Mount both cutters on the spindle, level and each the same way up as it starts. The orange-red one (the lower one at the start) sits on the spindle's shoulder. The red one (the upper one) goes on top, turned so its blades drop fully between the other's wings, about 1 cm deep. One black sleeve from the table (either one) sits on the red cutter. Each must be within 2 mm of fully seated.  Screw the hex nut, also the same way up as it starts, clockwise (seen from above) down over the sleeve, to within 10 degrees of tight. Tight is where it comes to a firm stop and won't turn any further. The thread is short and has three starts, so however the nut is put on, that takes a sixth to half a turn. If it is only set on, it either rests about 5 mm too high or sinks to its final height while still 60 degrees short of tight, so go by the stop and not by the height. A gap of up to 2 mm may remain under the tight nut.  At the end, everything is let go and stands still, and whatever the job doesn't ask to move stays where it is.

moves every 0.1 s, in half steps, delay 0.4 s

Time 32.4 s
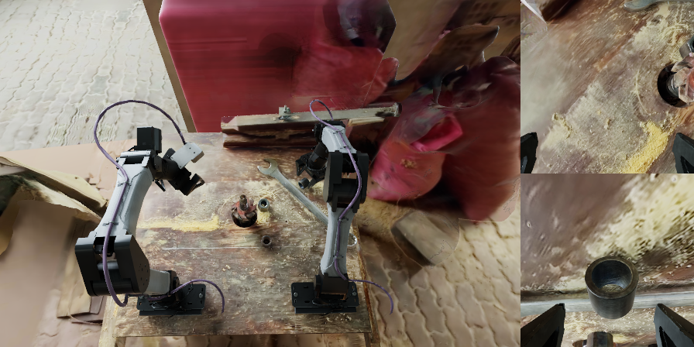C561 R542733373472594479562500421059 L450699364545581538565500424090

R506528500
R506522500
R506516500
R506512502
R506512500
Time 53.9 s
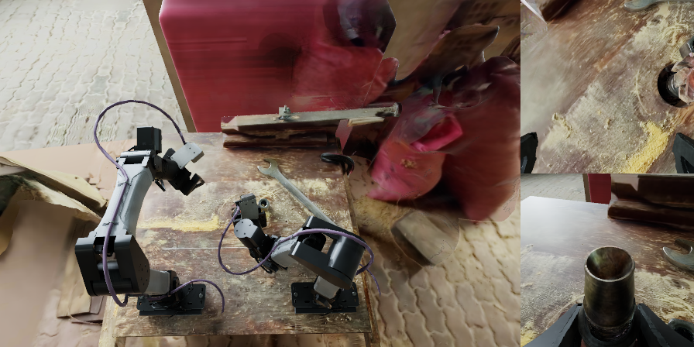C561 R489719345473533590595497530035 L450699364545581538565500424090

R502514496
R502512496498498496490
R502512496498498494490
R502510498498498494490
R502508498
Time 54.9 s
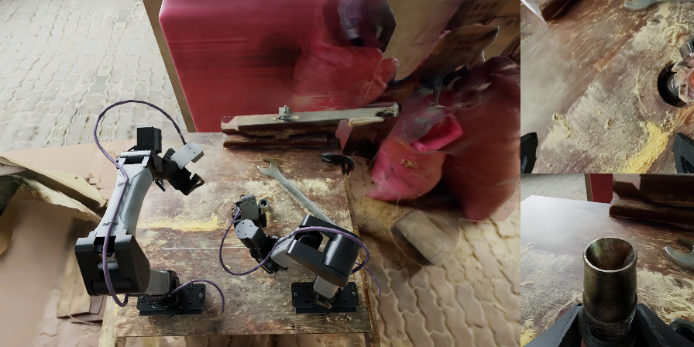C561 R488720345472533590595497531035 L450699364545581538565500424090

R496488504
R496488504
R496488504
R496488504
R496488504
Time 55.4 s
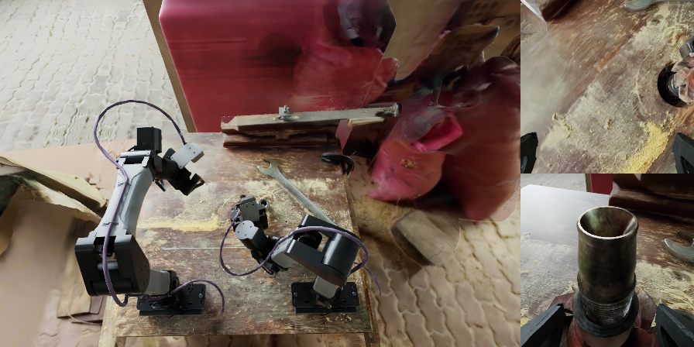C561 R489723344472536589595494532061 L450699364545581538565500424090

R502468494
R509448482
R520438471496488502500
R534450466488476495500
R544486463481464485500
R548518461475456475500
R542542460474448470500
R536550458472442470500
R530556462474438470500
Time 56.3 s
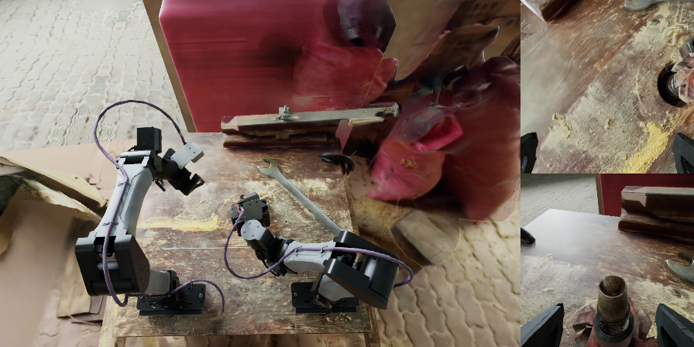C561 R490708341464531588592501538061 L450699364545581538565500424090

R526558461474436472500
R518556467475434475500
R508546472477432479500
R497532482483430483500
R493526488487430487500
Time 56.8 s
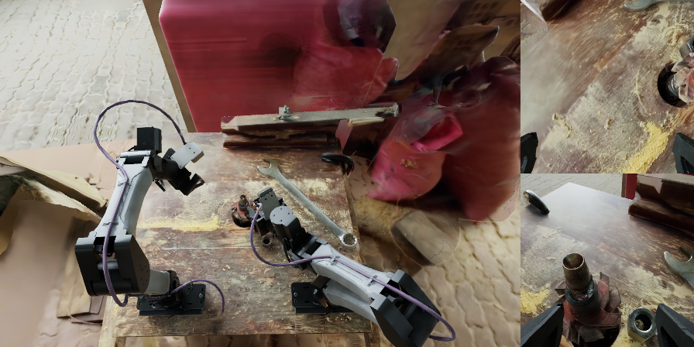C561 R502708340449545574581496558061 L450699364545581538565500424090

R495524490489430487500
R494524492489432487500
R494522496491434487500
R496524496491436487500
R498528498491438487500
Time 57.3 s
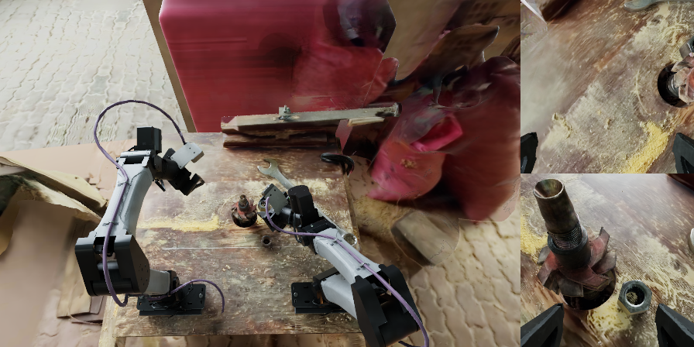C561 R507717342438562548559496581061 L450699364545581538565500424090

R498532498491440487500
R498532500491444489500
R498530496490452491500
R500526492490460493500
R501516484490470497500
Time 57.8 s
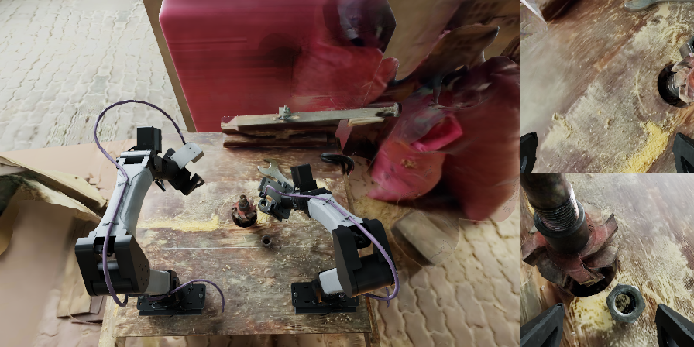C561 R507721349434571523527494596061 L450699364545581538565500424090

R499514482488482501500
R499514484488488503500
R497516488488492503500
R495516490488494503500
R494514492488496505500
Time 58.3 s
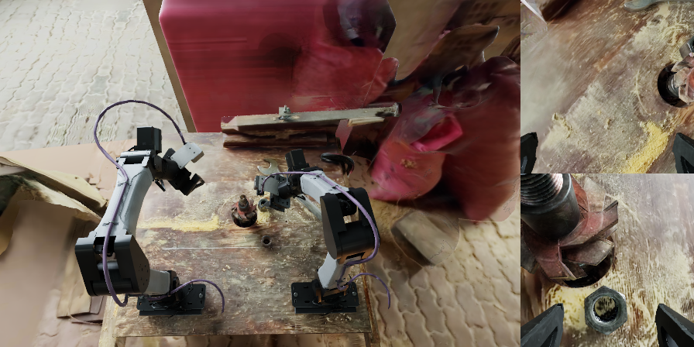C561 R506726354436577507502492600061 L450699364545581538565500424090

R492512494490496505500
R494510492490498505500
R495504490490498505500
R497502488490498505500
R497500488492498506500
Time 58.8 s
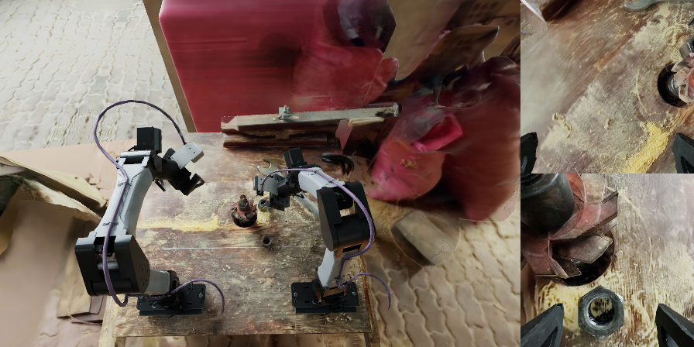C561 R506729355437578504498493600061 L450699364545581538565500424090

R497502486490498505500
R499502484490498505500
R497502486492498506500
R497500488494498504500
R498498492
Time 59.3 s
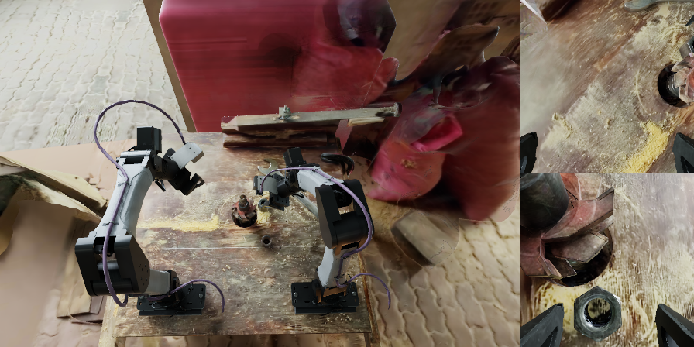C561 R506729356437578503498494600061 L450699364545581538565500424090

R500500494
hold
hold
hold
hold
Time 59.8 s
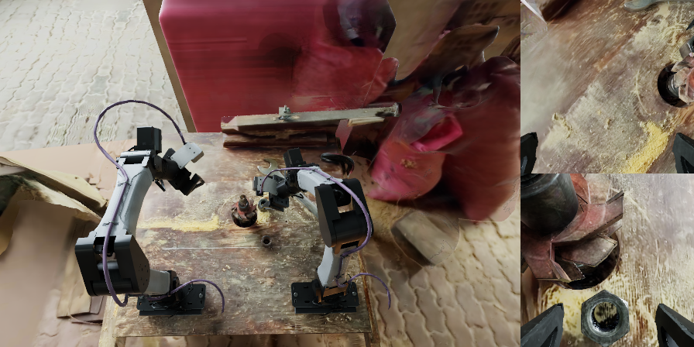C561 R505730354436577500497497600061 L450699364545581538565500424090

R502514500500498500500
R502526498
R502536498500496500500
R502534500
R502532498504496500500
R502526498
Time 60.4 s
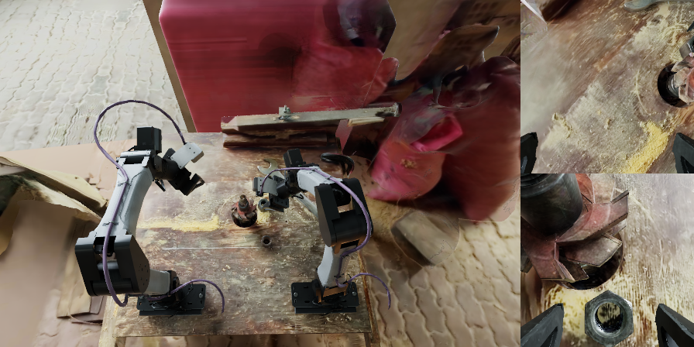C561 R505731354436577499496498600061 L450699364545581538565500424090

R502524496
R502524496
R502526496
R504526496
R504520496
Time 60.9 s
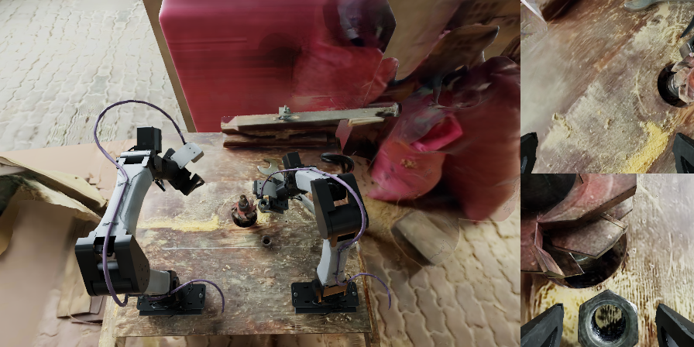C561 R505736354436577498494498600061 L450699364545581538565500424090

R502514494
R502508496
R504508494
R504508494
R504508494
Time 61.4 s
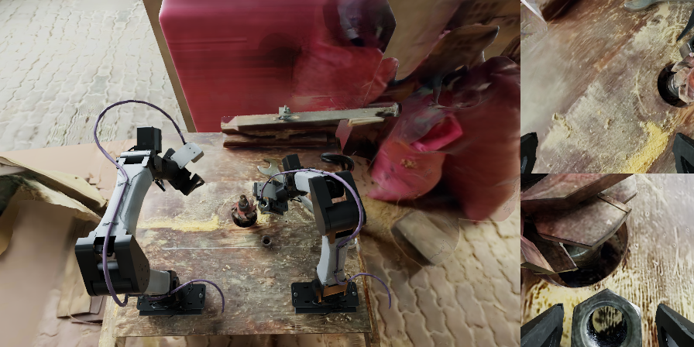C561 R505739354436577498493497600061 L450699364545581538565500424090

R502506494
R502504498
hold
hold
hold
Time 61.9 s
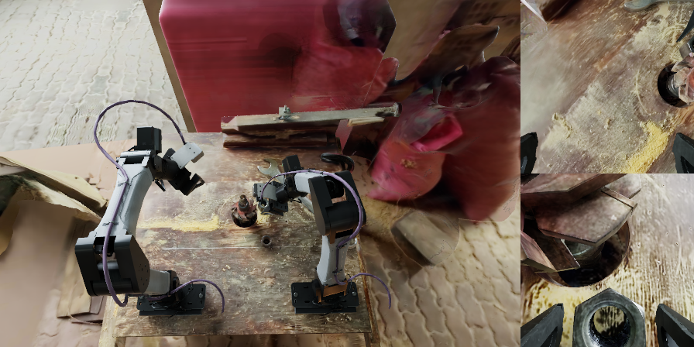C561 R505740354436577498493497600061 L450699364545581538565500424090

hold
hold
R500500498498500500460
R500500498498500500460
R500500498498500500460
R500500498498500500463
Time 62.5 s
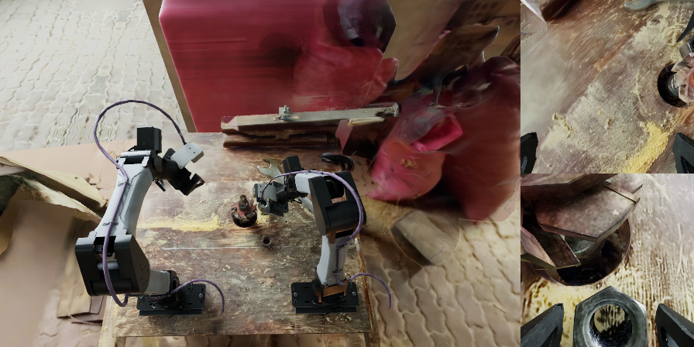C561 R505740354436577498493497600061 L450699364545581538565500424090

R500500498498500500463
R500500498498500500463
hold
hold
hold
